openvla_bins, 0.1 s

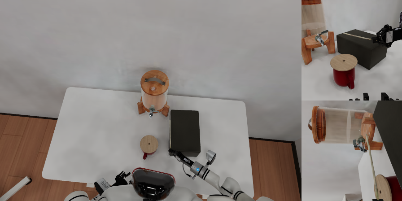R 105 265 1202, -78 -45 43, 16 52 84, 3. L -104 387 1152, 62 -31 72, 69 65 -32, 28. Camera 1361, 0 -44 -90

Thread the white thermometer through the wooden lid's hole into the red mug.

118 118 119 118 131 125 0 128 128 128 128 128 128 119
